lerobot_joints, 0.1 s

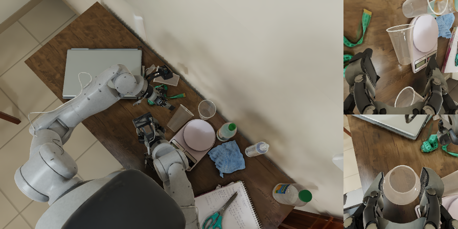R joints -62 -89 33 -101 -64 -8 62, 293 220 171, 18 77 -62, 95 -30 -10, 59. L joints 76 -54 -84 -99 18 1 -69, 432 235 131, 37 -57 -73, -19 -82 54, 84. Camera 212 -5 1251, 17 17 -97, 70 -71 0
{"right_j1.pos": -62.4, "right_j2.pos": -89.2, "right_j3.pos": 33.5, "right_j4.pos": -101.4, "right_j5.pos": -63.9, "right_j6.pos": -7.9, "right_j7.pos": 61.9, "right_grip.pos": 49, "left_j1.pos": 76.5, "left_j2.pos": -53.5, "left_j3.pos": -84.3, "left_j4.pos": -98.7, "left_j5.pos": 18.2, "left_j6.pos": 0.6, "left_j7.pos": -68.7, "left_grip.pos": 70}

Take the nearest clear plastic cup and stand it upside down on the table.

{"right_j1.pos": -60.7, "right_j2.pos": -92.1, "right_j3.pos": 28.6, "right_j4.pos": -99.5, "right_j5.pos": -68.1, "right_j6.pos": -6.0, "right_j7.pos": 66.0, "right_grip.pos": 33, "left_j1.pos": 73.4, "left_j2.pos": -53.5, "left_j3.pos": -79.7, "left_j4.pos": -98.0, "left_j5.pos": 21.4, "left_j6.pos": 3.2, "left_j7.pos": -70.5, "left_grip.pos": 69}
